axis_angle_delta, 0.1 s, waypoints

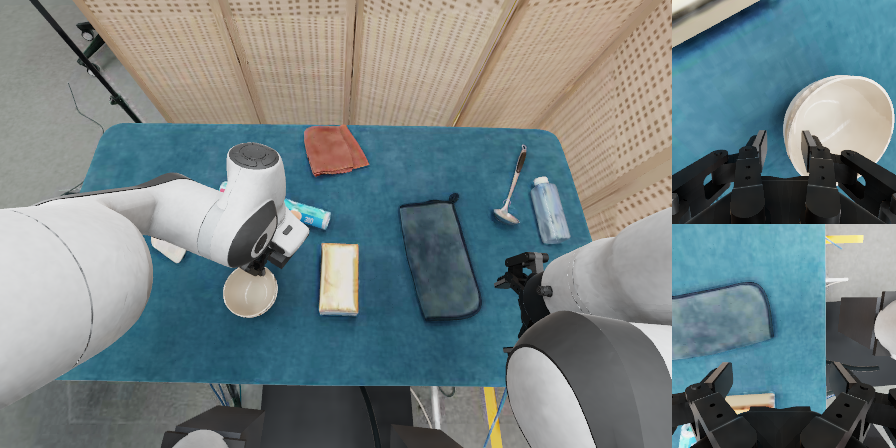R 323 -248 298, -3 -1 -100, -100 -2 3, 85. L 419 173 82, -24 11 -96, -87 42 27, 32. Camera 259 0 763, 37 3 -93, 10 -100 0

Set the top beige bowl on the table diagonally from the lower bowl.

left position: -0.4 0.3 -0.1; rotation: 0.20 -0.43 0.88 1.1; gripper: 3.2
